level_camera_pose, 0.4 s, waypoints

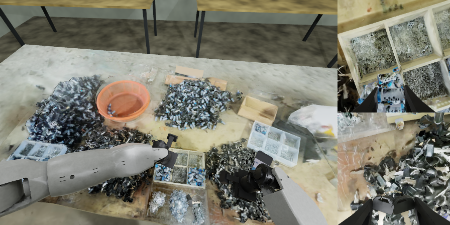R 276 733 209, -20 98 9, 26 -4 97, 51. L -4 738 342, 16 94 29, 91 -3 -42, 31. Base. Camera 839, 0 76 65, 100 0 0
R569683302480598509526496597051 L499684335516594529591497458031 B500500500

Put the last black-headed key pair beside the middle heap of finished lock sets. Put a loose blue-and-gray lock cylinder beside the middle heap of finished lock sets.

R561686338484598508501492600041 L503688364516594529590498457021
